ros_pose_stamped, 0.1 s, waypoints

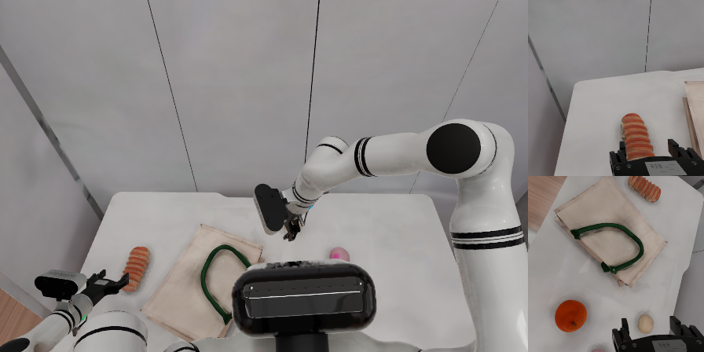R 384 24 280, 24 23 -94, 88 37 31, 62. L 310 489 119, 80 -8 -59, -11 -99 -2, 62. Camera -98 36 986, 67 4 -74, 3 -100 -3
right_pose: {position: {x: 0.3842, y: 0.0239, z: 0.2796}, orientation: {x: 0.538, y: 0.827, z: 0.162, w: 0.040}}
right_gripper: {position: 0.0618}
left_pose: {position: {x: 0.3097, y: 0.4890, z: 0.1195}, orientation: {x: 0.890, y: -0.055, z: 0.453, w: 0.019}}
left_gripper: {position: 0.0616}

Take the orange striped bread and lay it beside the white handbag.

finished: true
